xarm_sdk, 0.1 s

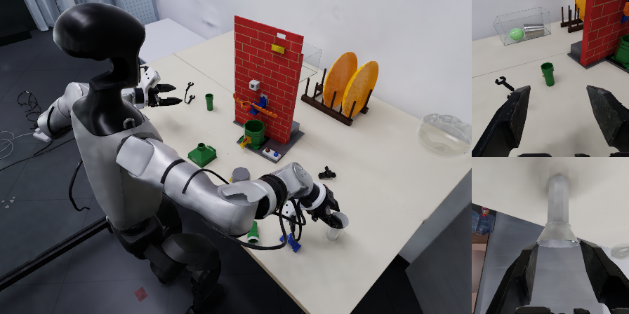R 308 -384 85, 50 -51 -70, 71 71 0, 43. L 262 231 120, 95 -19 -26, -23 -96 -14, 59. Camera -118 -534 683, 44 54 -72, 77 -64 0
right.set_servo_cartesian([307.9, -384.2, 84.7, -179.7, 45.4, 135.3])
right.set_gripper_position(425)
left.set_servo_cartesian([261.5, 231.3, 119.5, -151.5, -73.0, -40.8])
left.set_gripper_position(587)

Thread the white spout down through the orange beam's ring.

right.set_servo_cartesian([308.0, -382.7, 82.9, -179.7, 44.9, 135.4])
right.set_gripper_position(2)
left.set_servo_cartesian([261.5, 231.1, 119.4, -151.7, -73.0, -40.6])
left.set_gripper_position(595)
